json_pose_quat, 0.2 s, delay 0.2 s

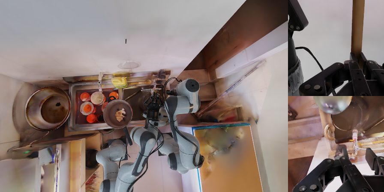R 418 -271 594, 6 3 -100, 19 98 4, 36. L 421 -124 732, 95 -21 22, 21 98 2, 10. Camera 267 -11 1568, 16 -5 -99, -11 -99 3
{"right": {"position": [0.418, -0.271, 0.594], "rotation": [0.027, 0.095, 0.995, 0.020], "gripper": 0.036}, "left": {"position": [0.421, -0.124, 0.732], "rotation": [0.776, 0.073, 0.622, -0.077], "gripper": 0.010}}

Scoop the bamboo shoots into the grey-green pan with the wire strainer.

{"right": {"position": [0.435, -0.223, 0.632], "rotation": [-0.016, 0.114, 0.993, 0.028], "gripper": 0.037}, "left": {"position": [0.367, -0.116, 0.706], "rotation": [0.787, 0.092, 0.606, -0.073], "gripper": 0.000}}
